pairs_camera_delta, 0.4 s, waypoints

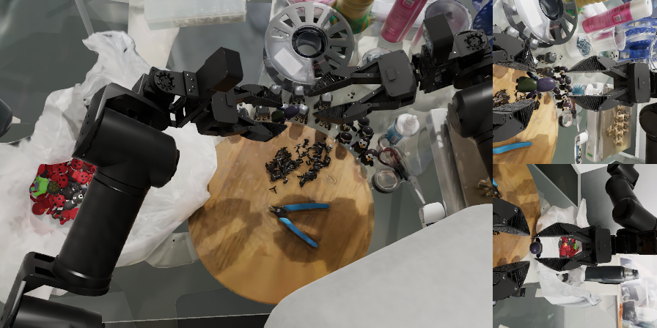R 124 -107 757, -94 25 23, -17 -93 33, 35. L 60 -87 776, 81 4 59, 16 94 -28, 38. Camera 884, 0 -29 -96

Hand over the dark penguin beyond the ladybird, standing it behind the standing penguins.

R: position x=-3 y=+0 z=+0 rotation rx=-0.2 ry=+0.0 rz=-0.5 grip=+1 | L: position x=+4 y=-2 z=-1 rotation rx=+0.0 ry=+0.2 rz=+0.1 grip=-38
